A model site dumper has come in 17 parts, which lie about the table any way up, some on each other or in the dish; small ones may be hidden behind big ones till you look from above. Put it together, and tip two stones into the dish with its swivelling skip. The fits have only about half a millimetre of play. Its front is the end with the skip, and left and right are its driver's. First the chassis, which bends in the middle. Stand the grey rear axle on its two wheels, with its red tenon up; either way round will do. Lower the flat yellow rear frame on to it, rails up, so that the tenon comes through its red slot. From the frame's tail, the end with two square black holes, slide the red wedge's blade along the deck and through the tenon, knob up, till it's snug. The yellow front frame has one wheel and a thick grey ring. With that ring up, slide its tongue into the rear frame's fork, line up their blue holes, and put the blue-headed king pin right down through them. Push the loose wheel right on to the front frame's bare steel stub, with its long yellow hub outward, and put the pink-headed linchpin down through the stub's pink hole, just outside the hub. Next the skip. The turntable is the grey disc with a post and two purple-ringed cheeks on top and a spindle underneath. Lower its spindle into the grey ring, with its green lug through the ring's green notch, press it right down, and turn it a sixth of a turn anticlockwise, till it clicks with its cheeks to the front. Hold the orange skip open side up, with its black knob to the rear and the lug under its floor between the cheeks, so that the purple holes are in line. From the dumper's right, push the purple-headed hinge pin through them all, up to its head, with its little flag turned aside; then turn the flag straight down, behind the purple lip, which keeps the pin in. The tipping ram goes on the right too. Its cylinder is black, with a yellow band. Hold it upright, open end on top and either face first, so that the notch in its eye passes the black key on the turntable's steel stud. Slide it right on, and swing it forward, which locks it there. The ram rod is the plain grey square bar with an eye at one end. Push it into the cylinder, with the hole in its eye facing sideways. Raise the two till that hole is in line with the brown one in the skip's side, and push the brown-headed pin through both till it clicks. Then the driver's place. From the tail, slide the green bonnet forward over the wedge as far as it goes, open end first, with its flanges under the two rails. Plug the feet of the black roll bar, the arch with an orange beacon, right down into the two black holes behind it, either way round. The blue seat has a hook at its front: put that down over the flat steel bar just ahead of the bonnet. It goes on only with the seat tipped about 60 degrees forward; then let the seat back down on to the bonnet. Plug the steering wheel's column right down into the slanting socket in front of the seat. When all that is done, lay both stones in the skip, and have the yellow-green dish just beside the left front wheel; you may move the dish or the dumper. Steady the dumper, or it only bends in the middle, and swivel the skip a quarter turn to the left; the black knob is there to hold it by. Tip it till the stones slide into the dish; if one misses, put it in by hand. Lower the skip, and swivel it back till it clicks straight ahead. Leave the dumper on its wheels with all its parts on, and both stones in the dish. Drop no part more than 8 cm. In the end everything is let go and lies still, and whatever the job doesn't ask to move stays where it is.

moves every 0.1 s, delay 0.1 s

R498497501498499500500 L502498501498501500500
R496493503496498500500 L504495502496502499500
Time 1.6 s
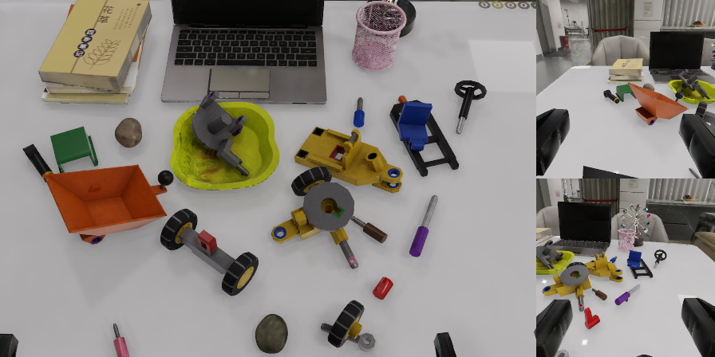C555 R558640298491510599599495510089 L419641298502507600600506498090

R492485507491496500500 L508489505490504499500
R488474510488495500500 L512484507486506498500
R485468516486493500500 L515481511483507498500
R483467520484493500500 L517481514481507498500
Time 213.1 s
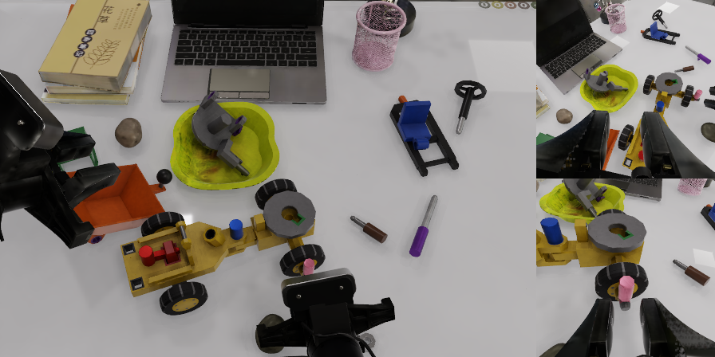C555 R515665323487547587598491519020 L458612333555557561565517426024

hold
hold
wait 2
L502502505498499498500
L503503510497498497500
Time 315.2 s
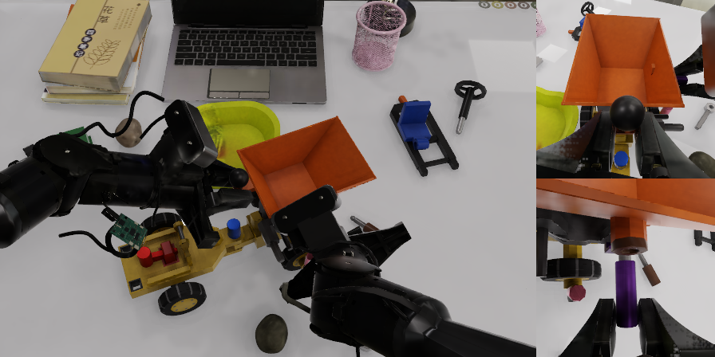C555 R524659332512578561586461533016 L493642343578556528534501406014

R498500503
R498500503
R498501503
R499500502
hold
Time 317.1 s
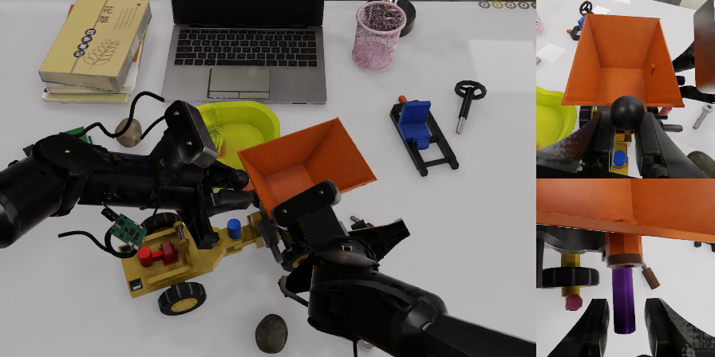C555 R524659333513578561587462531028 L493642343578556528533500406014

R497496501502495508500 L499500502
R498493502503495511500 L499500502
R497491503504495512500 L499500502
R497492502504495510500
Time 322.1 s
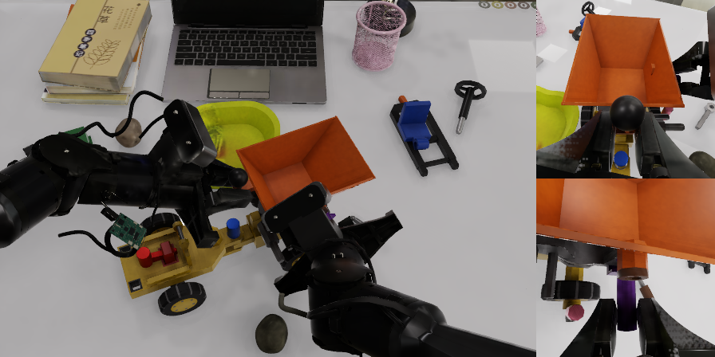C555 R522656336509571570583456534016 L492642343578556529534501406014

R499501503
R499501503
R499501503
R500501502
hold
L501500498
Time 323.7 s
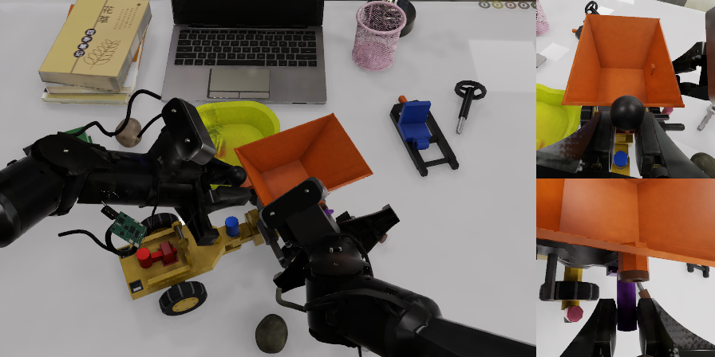C555 R521656337509571569582455536016 L492642344577556530536500407014

R498500505501500502490 L502500496
R498500506 L503500496
R498499505 L503500496
R498499504499502501490 L503500496
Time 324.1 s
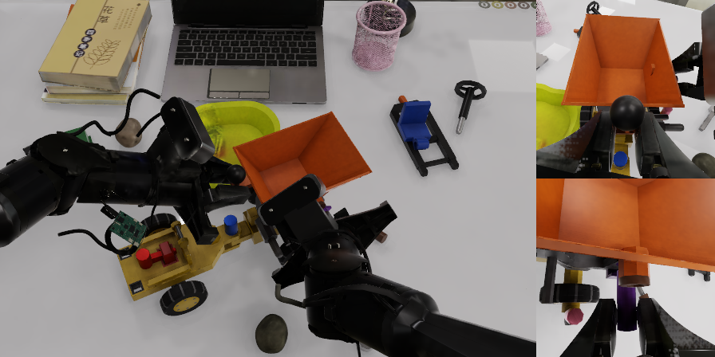C555 R521657339508571570582455536016 L492642344577556530536501407014

R498499502 L502500496
L502500496
L502500497
L502500497
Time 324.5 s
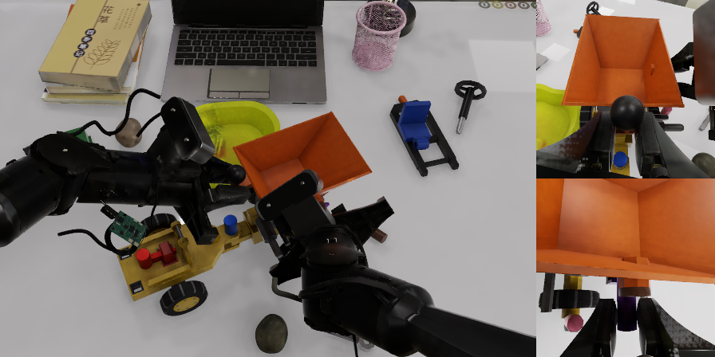C555 R520657340508571570582455536016 L492642344577556530536501407014

L502500497
L502500497
L502500497
L502500497
L502500497
L502500497
L502500498
L502500498
L501500498
L501500498
L501500498
L501501498
L501501498
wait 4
L501501499500501500514
L501500499500501500510
L500500500500500500507
R499499498 L498502505500497500500
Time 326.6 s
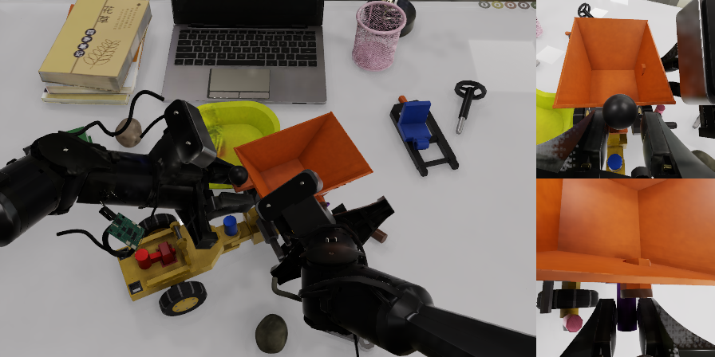C555 R520657340509571569581454536016 L493642342579555527531501405024

R499498499 L497502507500496500500
R499498499 L497502507500496500500
R499498499 L497502506500496500500
R499498499 L497502506500496500500
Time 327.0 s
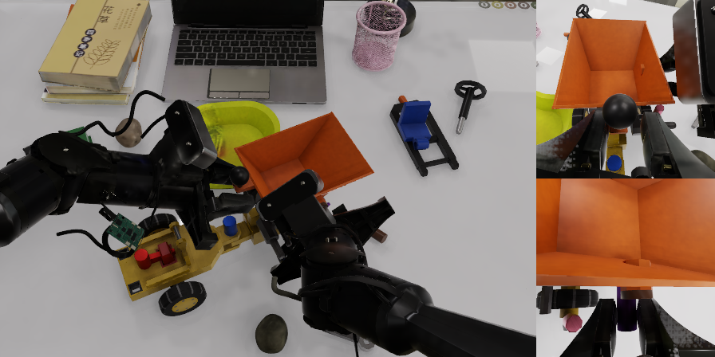C555 R520657340509572569582455536016 L493641342579555526531501405024

L493499504500497501500
L489497502
L480491499
L471485496
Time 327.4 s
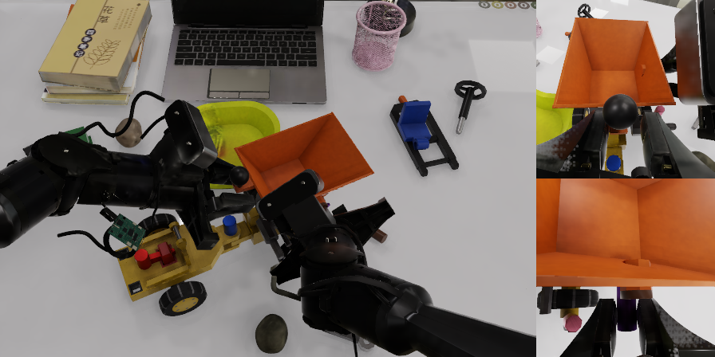C555 R520657340509572569582455536016 L493641342579555527532500405024

L470482496
R503499501 L472482499
R504499501 L479488504502496500500
R503499501 L481494512502494501500
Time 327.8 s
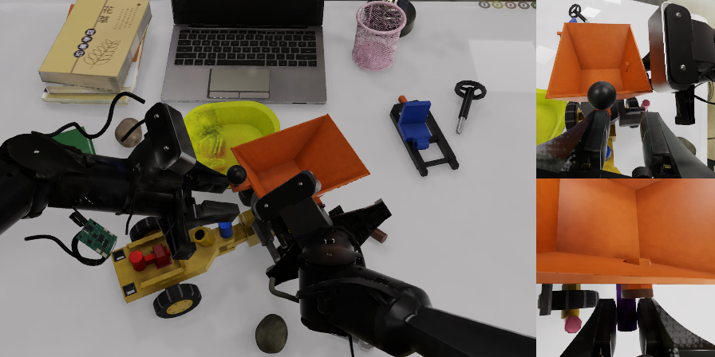C555 R519657340508572569583457536016 L489637336580555522527499404024

R502499501 L482497519503492501500
L483498521503492501500
L483498521503492501500
L483498521503492501500
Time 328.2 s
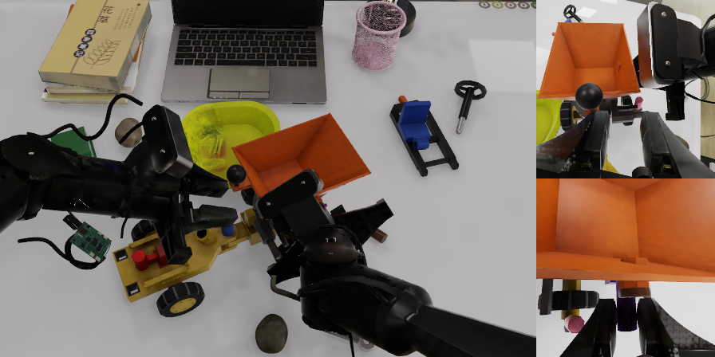C555 R520657340508572569583457535016 L488636335580556521526498404024

L486498518503493501500
L491498513502495501500
L496498508502497500500
L499498504
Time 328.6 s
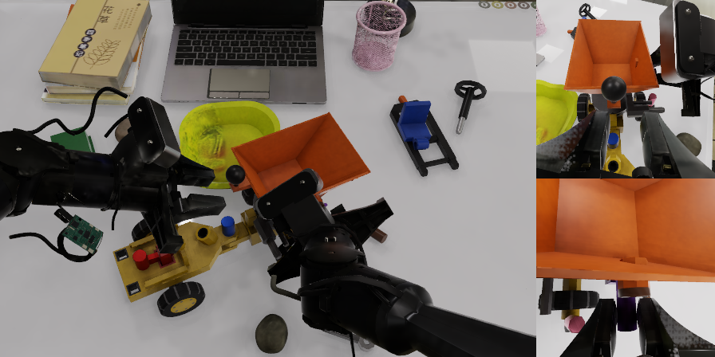C555 R520657340508572569583457535016 L484636339579556526532500405024

L500499502
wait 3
R500500499499499502490
R500500500498499504490
R500500500496500509490
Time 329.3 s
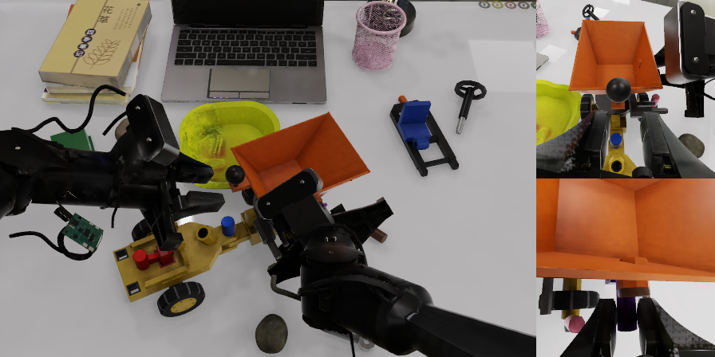C555 R519657340507572569583457536016 L484636339578556528533501405024

R499500501494500513490
R498500501493500517490
R497499501492500519490
R496499501492500521490
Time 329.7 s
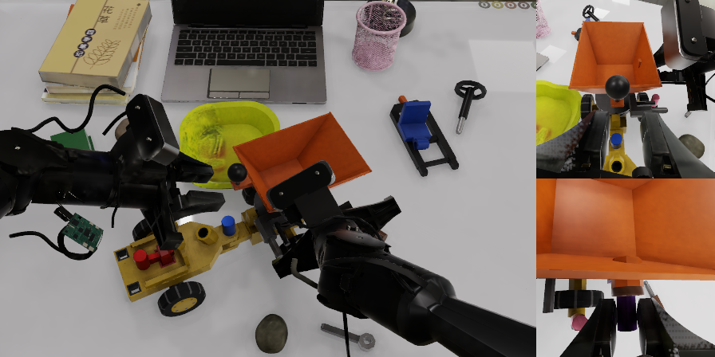C555 R520657340499577564587470538016 L484636339579555528533501406024

R496499501492500522490
R494499502492499522490
R493499501493499523490
R493499501493499523490
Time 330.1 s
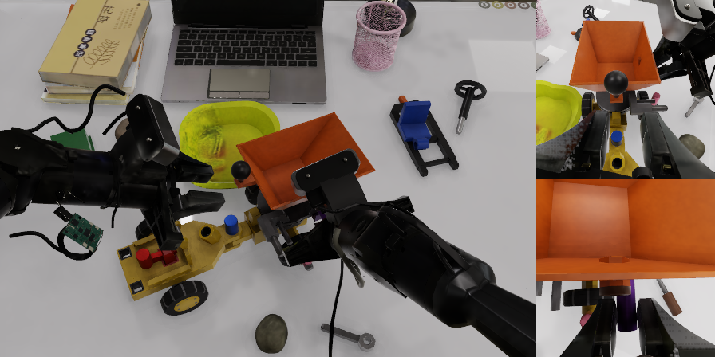C555 R521656340484581556591491539016 L484636339579555528533501405024

R493499501493500523490
R494500502493500522490
R494500502493501522490
R495500503493501522490
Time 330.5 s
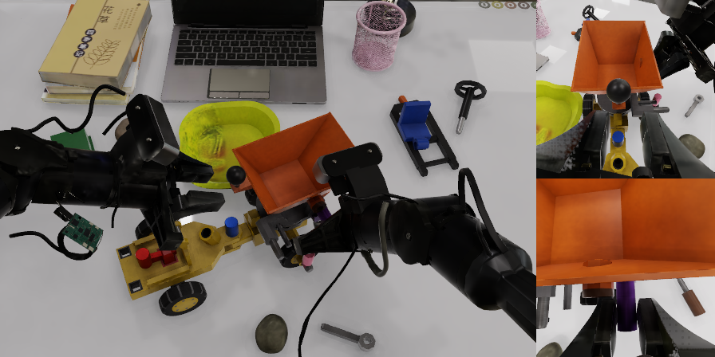C555 R520656339465581547590515541016 L484636339579555528533501405024

R494500504494502522490
R494500504494502522490
R494500504493502521490
R494500504494503518490
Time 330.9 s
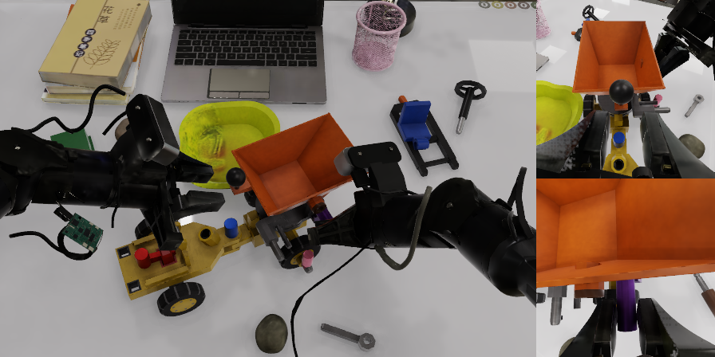C555 R520656339449576540585536540016 L484636339579555528533501405024

R494499503495503515490
R495499504497504510490
R495499504498504508490
R495499504498504506490
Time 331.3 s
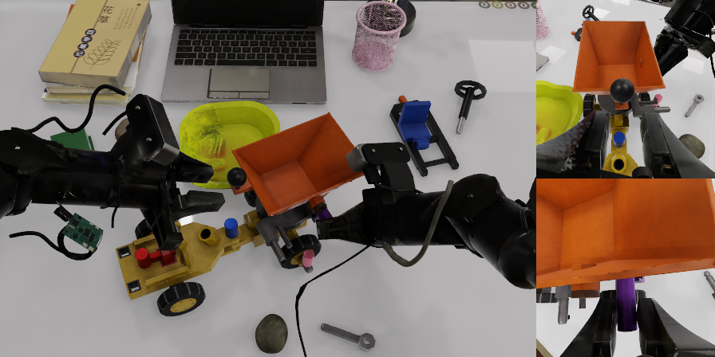C555 R521656340442573537581545539016 L484636339579555528533501405024

R495499504498504506490
R495499504498504506490
R495499504499504506490
R496499503499504505490
